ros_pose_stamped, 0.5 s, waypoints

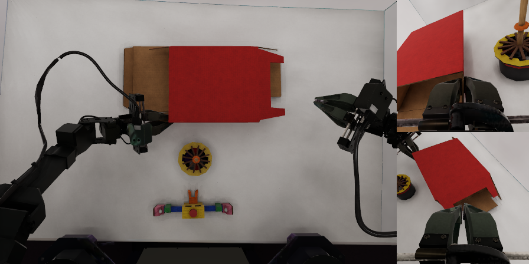R 400 -281 232, 39 66 -64, 86 -51 0, 0. L 386 60 78, 18 -85 -49, -93 0 -36, 3. Camera 298 -4 854, 7 -1 -100, -1 -100 1
right_pose: {position: {x: 0.3997, y: -0.2813, z: 0.2315}, orientation: {x: -0.786, y: -0.450, z: -0.367, w: 0.212}}
right_gripper: {position: 0.0000}
left_pose: {position: {x: 0.3856, y: 0.0597, z: 0.0783}, orientation: {x: 0.542, y: -0.670, z: 0.453, w: 0.229}}
left_gripper: {position: 0.0026}

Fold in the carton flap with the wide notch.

right_pose: {position: {x: 0.3998, y: -0.2813, z: 0.2317}, orientation: {x: -0.786, y: -0.450, z: -0.367, w: 0.211}}
left_pose: {position: {x: 0.4057, y: 0.0646, z: 0.0789}, orientation: {x: 0.589, y: -0.645, z: 0.389, w: 0.293}}
left_gripper: {position: 0.0000}
